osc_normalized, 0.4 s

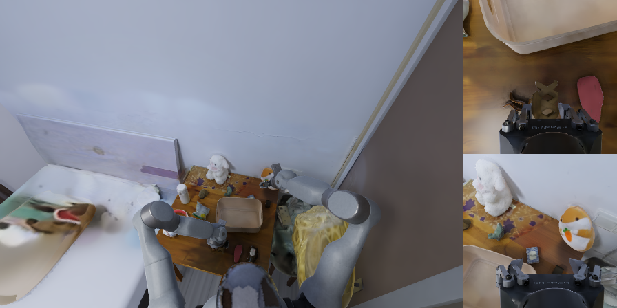R 647 -220 317, 53 11 -84, 19 -98 -1, 80. L 400 75 68, 16 -6 -99, -38 -93 -1, 46. Camera -63 31 1343, 69 -4 -72, -8 -100 -2

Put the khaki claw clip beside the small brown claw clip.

[0.000, 0.000, 0.000, 0.000, 0.000, 0.000, -0.57, -0.041, -0.039, -0.153, -0.002, -0.006, 0.046, 0.98]
